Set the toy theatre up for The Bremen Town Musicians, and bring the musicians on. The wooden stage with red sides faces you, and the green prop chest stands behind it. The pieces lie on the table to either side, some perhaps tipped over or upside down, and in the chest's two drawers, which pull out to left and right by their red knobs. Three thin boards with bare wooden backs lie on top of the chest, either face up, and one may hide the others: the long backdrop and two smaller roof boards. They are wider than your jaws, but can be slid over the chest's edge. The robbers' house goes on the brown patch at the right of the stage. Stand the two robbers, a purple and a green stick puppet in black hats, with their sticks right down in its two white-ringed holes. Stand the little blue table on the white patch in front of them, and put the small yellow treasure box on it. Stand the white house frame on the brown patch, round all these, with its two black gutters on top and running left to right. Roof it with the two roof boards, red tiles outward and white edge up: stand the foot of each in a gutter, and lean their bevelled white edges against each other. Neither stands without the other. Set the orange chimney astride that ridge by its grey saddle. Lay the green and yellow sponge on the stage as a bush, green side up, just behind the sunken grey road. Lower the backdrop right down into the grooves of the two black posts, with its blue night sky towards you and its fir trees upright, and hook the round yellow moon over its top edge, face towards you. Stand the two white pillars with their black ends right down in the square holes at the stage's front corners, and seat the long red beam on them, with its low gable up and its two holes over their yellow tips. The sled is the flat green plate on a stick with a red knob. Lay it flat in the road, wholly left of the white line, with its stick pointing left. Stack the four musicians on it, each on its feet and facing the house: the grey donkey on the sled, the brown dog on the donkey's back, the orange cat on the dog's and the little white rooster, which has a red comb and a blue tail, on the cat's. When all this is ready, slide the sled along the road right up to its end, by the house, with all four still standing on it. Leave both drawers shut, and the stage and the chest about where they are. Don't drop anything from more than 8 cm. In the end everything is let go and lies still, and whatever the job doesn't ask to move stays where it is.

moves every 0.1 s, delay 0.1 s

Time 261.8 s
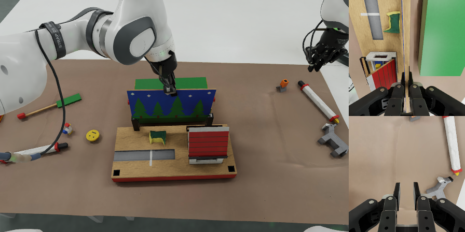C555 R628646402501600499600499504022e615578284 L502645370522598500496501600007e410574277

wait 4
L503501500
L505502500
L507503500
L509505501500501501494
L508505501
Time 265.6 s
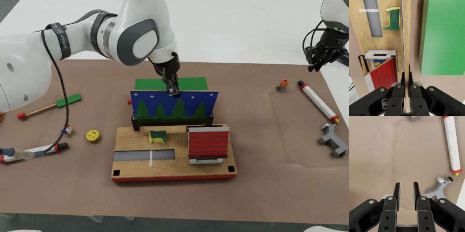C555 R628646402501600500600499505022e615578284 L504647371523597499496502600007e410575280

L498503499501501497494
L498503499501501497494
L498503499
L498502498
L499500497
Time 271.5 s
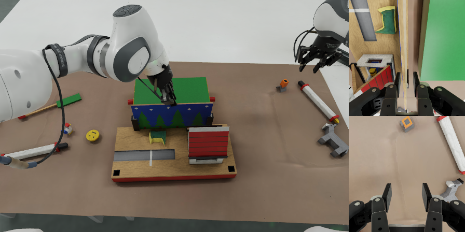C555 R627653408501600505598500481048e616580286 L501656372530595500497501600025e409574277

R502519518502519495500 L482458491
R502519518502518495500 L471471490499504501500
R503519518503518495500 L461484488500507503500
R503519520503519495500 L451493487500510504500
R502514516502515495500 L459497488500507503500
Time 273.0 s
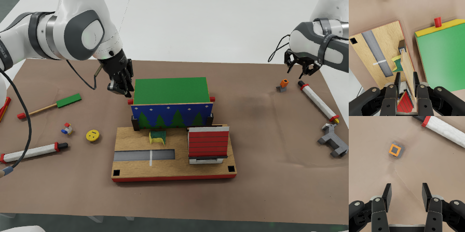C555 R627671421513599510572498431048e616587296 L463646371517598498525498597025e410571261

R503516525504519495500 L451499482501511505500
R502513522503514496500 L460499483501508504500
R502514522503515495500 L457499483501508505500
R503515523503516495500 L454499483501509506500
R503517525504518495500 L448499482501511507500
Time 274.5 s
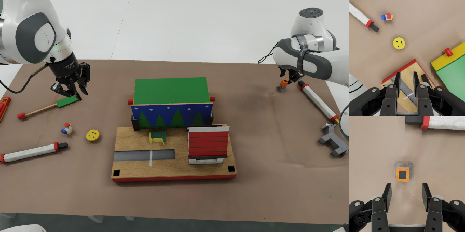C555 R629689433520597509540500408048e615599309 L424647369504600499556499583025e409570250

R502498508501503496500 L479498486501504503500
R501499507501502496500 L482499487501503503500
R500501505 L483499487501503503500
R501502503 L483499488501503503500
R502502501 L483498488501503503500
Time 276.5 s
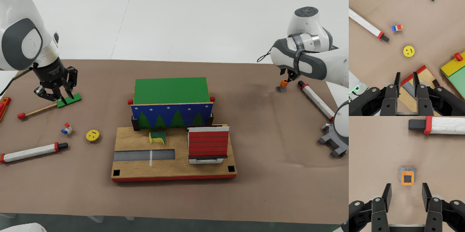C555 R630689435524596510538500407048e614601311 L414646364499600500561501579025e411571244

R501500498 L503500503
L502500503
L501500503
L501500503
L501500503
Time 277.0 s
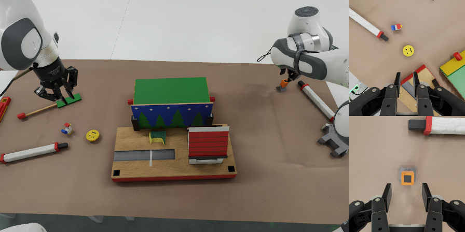C555 R630689435525596510538500407048e614600311 L415646364500600500561500579025e411571244

L501500503
L501500503
L501499503
L500499502
hold
hold
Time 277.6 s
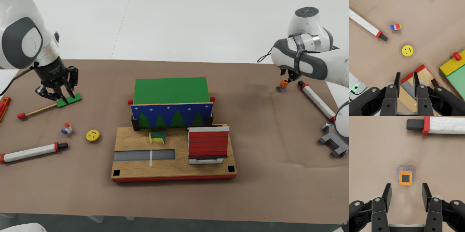C555 R630689434525596510538500407048e614600310 L415647365500600500561500579025e411571245

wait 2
R502508502500498500500
R504516503
R504515504
R504519506501498500500
R505520507
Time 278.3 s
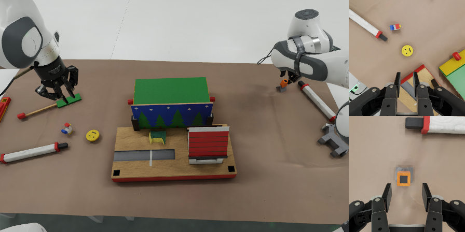C555 R630691434524597509539499408048e614600310 L415646365500600500561500579025e411570246

R505521508
R505518508
R505516509
R505514509
R505514509
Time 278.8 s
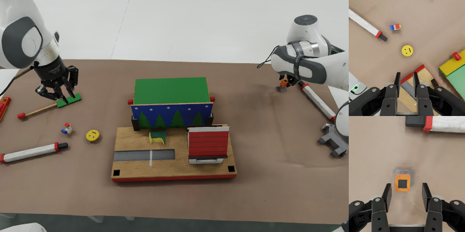C555 R631696434524597510540500408048e615601311 L415646365500600500561500579025e411570246

R505514509
R505515509
R505514509
R505511509
R504509508
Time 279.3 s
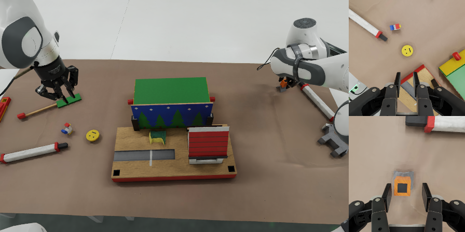C555 R632699434523597510540500408048e616603312 L415646365500600500561500579025e411570246

R504506508
R503505508
R503505508
R503505508
R503505508
R502504507
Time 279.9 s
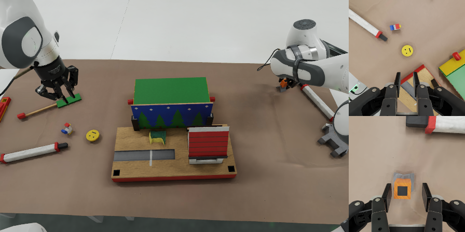C555 R632700434524597510540500408048e616603312 L415646365500600500561500579025e411570246

R500502506
R499500505
R499499504
R499498502
hold
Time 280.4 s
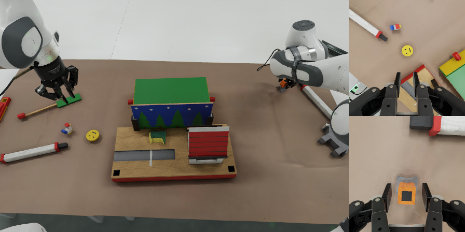C555 R633701436524596511540501409048e616605314 L415646365500600500561500579025e411570246

R500499498
R501500497
R501500497
R500500497
R500500497
R499500498
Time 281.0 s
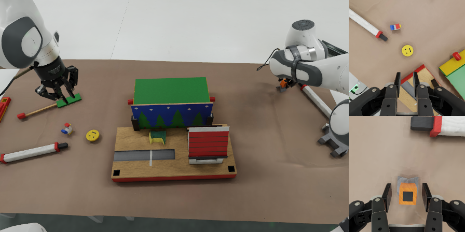C555 R633701436524596511540500408048e616605314 L415646365500600500561500579025e411570246

hold
hold
hold
R499499499500500501460
R499499499500500501460
R499499499500500501460
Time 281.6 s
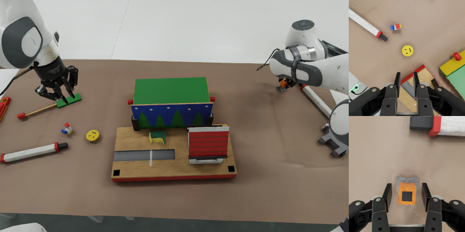C555 R633701436524596511540500408039e616605314 L415646365500600500561500579025e411570246

R499499499500500501468
R499499499500500501478
R499499499500500501478
R499499499500500501478
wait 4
R497484496
R495469493
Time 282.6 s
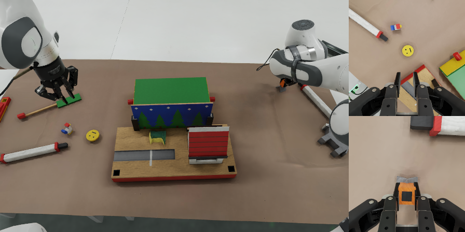C555 R633701436524596511540500409022e615604313 L415646365500600500561500579025e411571245

R484465484499502500490
R475467475499503500490
R468474467499504500490
R474486470500504500490
R473489467500506499490
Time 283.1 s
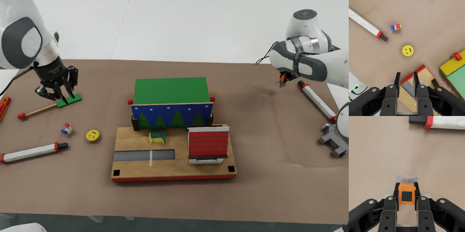C555 R626689433524597511541500409022e613598309 L415646365500600500561500579025e411571245

R473490465500506499490
R469488463501507500490
R475490469501506500490
R474488468501506500490
R473486467501507499490
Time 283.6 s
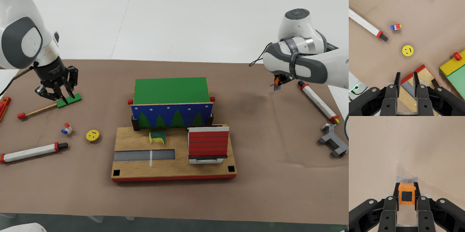C555 R616685423524597509538499407022e609590301 L415646365500600500561500579025e411571245

R470485465501507499490
R476489470501506499490
R475487468501506500490
R474487467501507500490
R471485464501508500490
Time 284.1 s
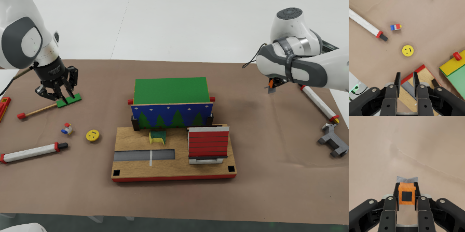C555 R606679414525597509535500406022e605583294 L415646365500600500561500579025e411571245

R477488470501507499490
R475487469501506499490
R474486467501507499490
R470485465501507500490
R477488471501507500490
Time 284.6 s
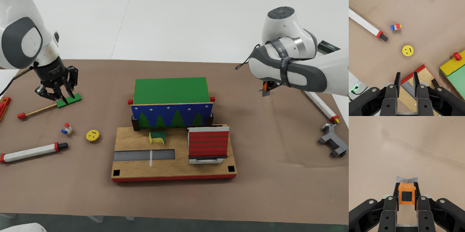C555 R595674405525596507531499405022e602578286 L415646365500600500561500579025e411571245

R476487470501507500490
R476486468501507500490
R472485466501507500490
R477488472501506499490
R476487471502506499490
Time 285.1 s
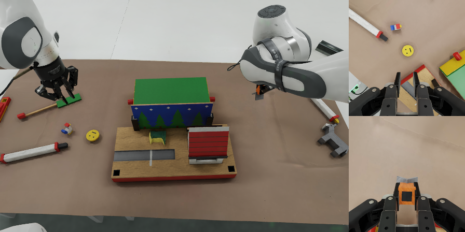C555 R585669396525597506527499404022e598575279 L415646365500600500561500579025e411571245

R475486469502507500490
R471485466502508500490
R478487472502507500490
R477486471502507499490
R476486470501507500490
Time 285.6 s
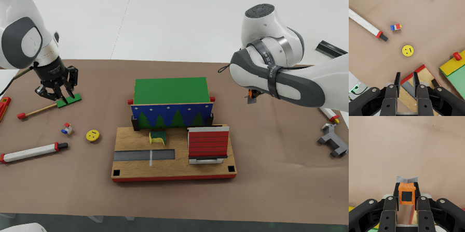C555 R575663387526596505523499403022e596572272 L415646365500600500561500579025e411571245

R472485467501507500490
R478488474501506500490
R477486473502507500490
R476486471502507500490
R472484468502508500490
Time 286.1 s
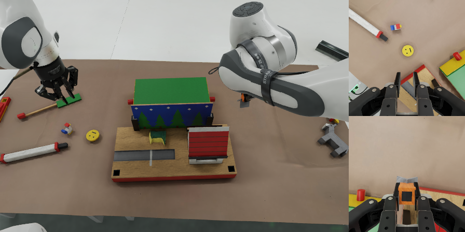C555 R565658378527596504520498402022e593571266 L415646365500600500561500579025e411571245

R478487473502507500490
R477486472502507500490
R477486471502507500490
R473485469502507500490
R479488475502506500490
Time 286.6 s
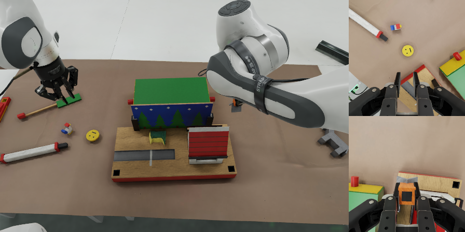C555 R554653368527596503516498401022e592570261 L415646365500600500561500579025e411571245

R477486474502507500490
R476484473502507500490
R471482471502508501490
R477484478502507501490
R476483478502507501490
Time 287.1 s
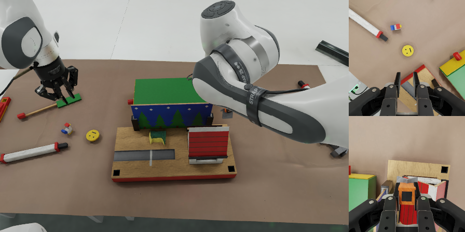C555 R545648358527596502513499401022e591570256 L415646365500600500561500579025e411571245

R477484479501507501490
R477485480501507501490
R478486482501506501490
R481487485502506501490
R485493489502506501490
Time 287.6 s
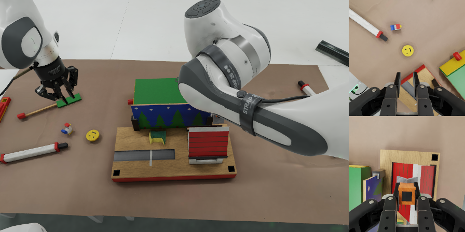C555 R536644350527596501510499400022e590569253 L415646365500600500561500579025e411571245

R489498491502506501490
R491502493501506500490
R493504494501505500490
R493506494501505501490
R493507495501505501490
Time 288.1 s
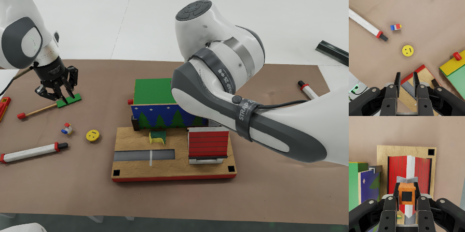C555 R533643347528596501508499400022e589569253 L415646365500600500561500579025e411571245

R493509495501505501490
R494507497501505501490
R495506498501505501490
R495505500502504501490
R496504501502504501490
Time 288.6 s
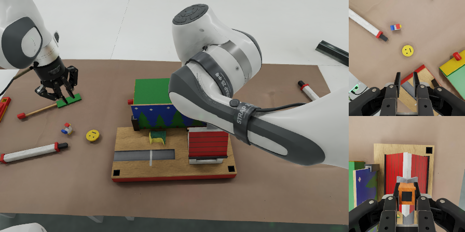C555 R531644346528596501507499400022e589569253 L415646365500600500561500579025e411571245

R496504501502504501490
R496504501502504501490
R497504502501503501490
R498503502
R499502503
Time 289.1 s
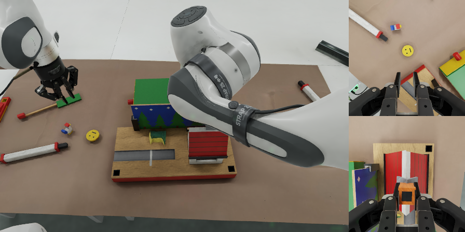C555 R531645345528596501504500400022e589569253 L415646365500600500561500579025e411571245

R500501503
R499501502
hold
hold
hold
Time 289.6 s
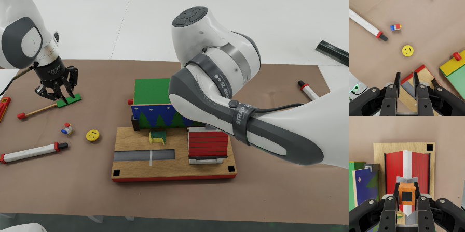C555 R531646346527596501504500400022e589569253 L415646365500600500561500579025e411571245

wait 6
R500504501
R500509501
R500510501
R501514500
R502515499
R502515499
R503514498
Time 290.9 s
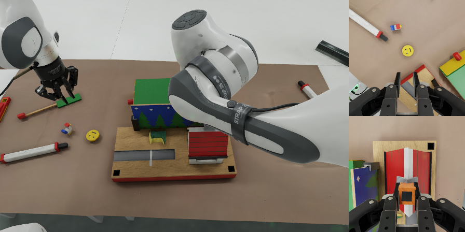C555 R530648346526596500504499400022e589570254 L415646365500600500561500579025e411571245

R503513498
R503513498
R503512498
R502510499
R502508499
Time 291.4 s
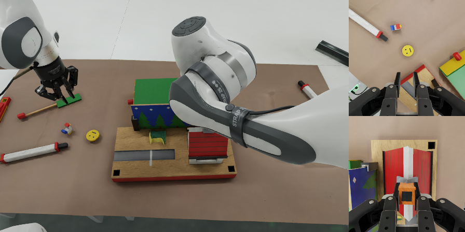C555 R530651346526596500504499400022e589570255 L415646365500600500561500579025e411571245

R502506499
R503505499
R503504499
R503504499
R503503499
R503502499
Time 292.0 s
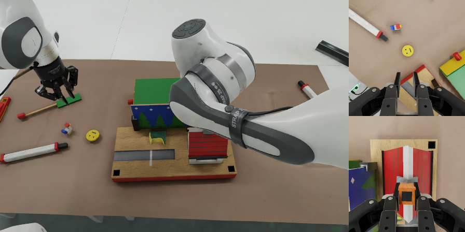C555 R530653346526597500504499400022e589570255 L415646365500600500561500579025e411571245

R502500500
R502499500
R502498500
R502498500
R503498501
R503498501
R503498500
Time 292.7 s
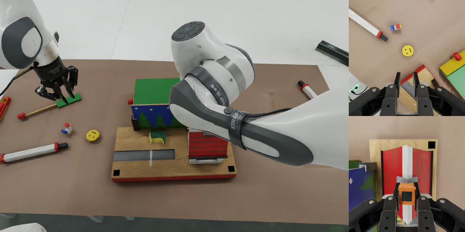C555 R530654346527596500504499400022e589570255 L415646365500600500561500579025e411571245

R502498500
R502499500
hold
hold
hold
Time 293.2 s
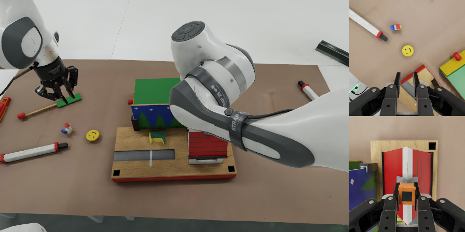C555 R530653346527596501504500400022e589570254 L415646365500600500561500579025e411571245

hold
hold
R500500501500500500518 L501500500500500500540
R500500501500500500518 L501500500500500500540
R500500501500500500518 L501500500500500500540
R500500500500500500511 L501500500500500500539
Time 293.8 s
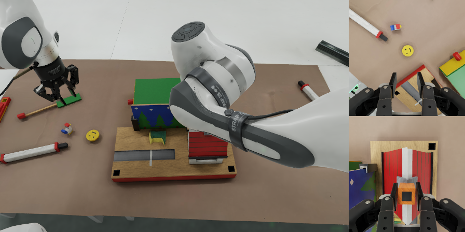C555 R531653346527596501504500400035e589570254 L415646365500600500561500579045e411571245

L501500500500500500527
L501500500500500500515
hold
hold
hold
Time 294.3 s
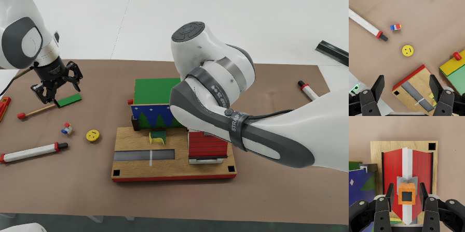C555 R531653346527596501504500400040e589570254 L415646365500600500561500579078e411571245

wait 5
R498494500 L500515500500492500500
R496487500 L501530501500485500500
R495486500 L501532500500484500500
R492473500 L502539499499482500500
R490462499 L501542500499480500500
R491462499 L501535501500482499500
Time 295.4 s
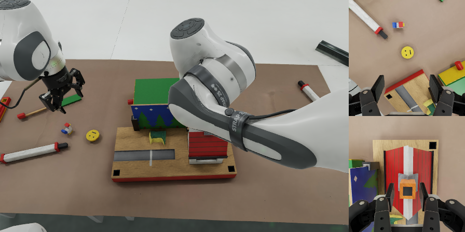C555 R529650346527596502504501400040e589569253 L416656365499600500547500588078e411571246

R489457499 L500538502500481499500
R488456499 L499540502500479499500
R489463500 L499534502500481498500
R505478504497494500500 L500535501499481498500
R522493507495488501500 L500536502499480498500
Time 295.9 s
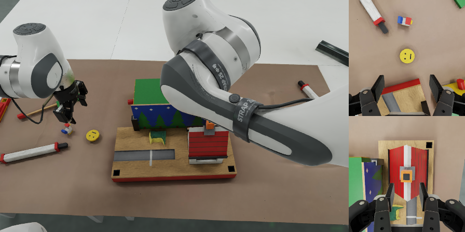C555 R527635345527596504504503400040e589569253 L416670365498600501525500597078e411570249

R532502509494484501500 L500534502500481498500
R543505509494482502500 L500537503500481498500
R546506506495480503500 L500540502500480498500
R542506501495481504500 L500537502499481498500
R540506498495481505500 L500541502499483498500
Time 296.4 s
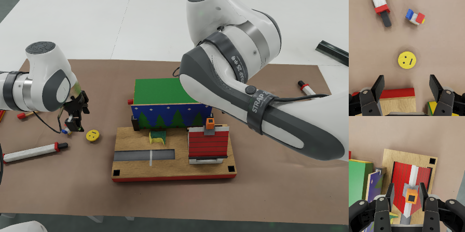C555 R539635351527596505523498403040e591569250 L417683365498600501501499600078e410570254

R538506497495481506500 L499544503499485498500
R537506498495480506500 L498548503499487499500
R525505496496485506500 L497536503499491499500
R527506497495485506500 L496523504499495500500
R530507498495482506500 L496509505
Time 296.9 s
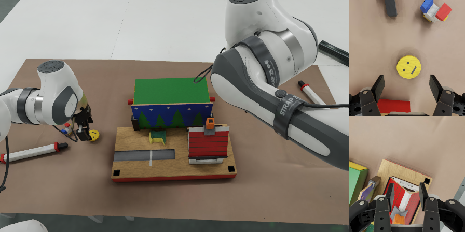C555 R554636352525597507542496409040e594569241 L418698364500600500485500599078e408570262

R531507500495482506500 L495501505
R535507501495481507500 L495498504
R537507501495480508500 L495498504
R533507500495480507500 L495498504
R535507501495480507500 L497498504
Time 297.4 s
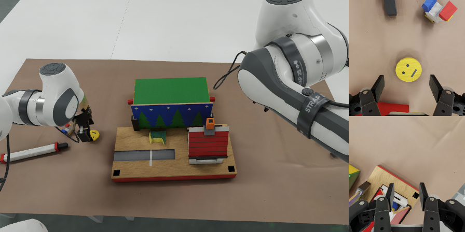C555 R569638354521597507561493421040e596569236 L417700364500600500484500599078e407571264

R535507501495479507500 L499499502
R532507501495480507500
R534507502495480507500
R535507503495479507500
R531507503496480507500
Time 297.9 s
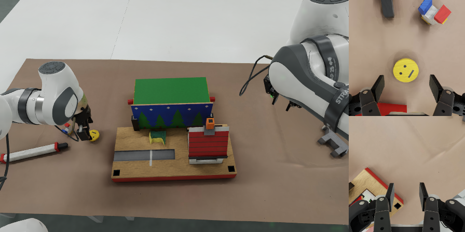C555 R585640356517598507578491438040e600569234 L416699365499600501483499599078e407571264

R534507504496480507500
R535507504496479507500
R532506504496480507500
R534506505496480507500
R536507507496479506500
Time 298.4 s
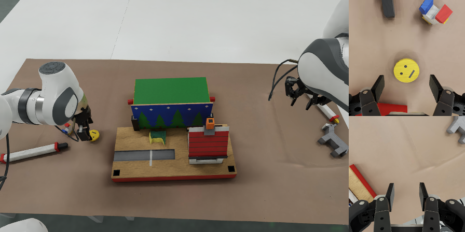C555 R601642357511599506590492458040e602569234 L417699365500600500483500599078e407571264

R532507508496480506500
R535509510496480506500
R534510512496480505500
R533510513496481505500
R523507513496486504500
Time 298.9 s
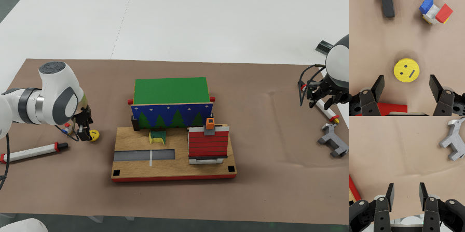C555 R616643357506600505598495480040e605569235 L417699365500600500483500599078e407571265

R519505513496487504500
R515503514496488503500
R515503513496489503500
R514503512497491503500
R512503511497492503500
